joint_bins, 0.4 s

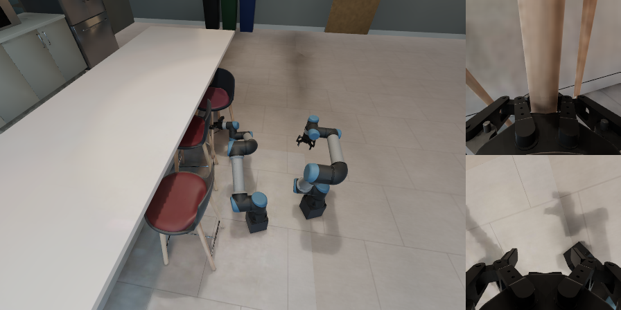R joints -204 -116 115 -89 -89 18, 332 -245 468, 0 2 -100, -67 -74 -2, 85. L joints -190 -31 57 -173 -28 -20, 914 451 388, 53 81 -26, 80 -58 -17, 15. Camera -834 661 1746, 68 -17 -71, -25 -97 0

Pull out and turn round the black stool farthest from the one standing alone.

128 128 128 128 128 128 255 125 125 133 130 131 123 45
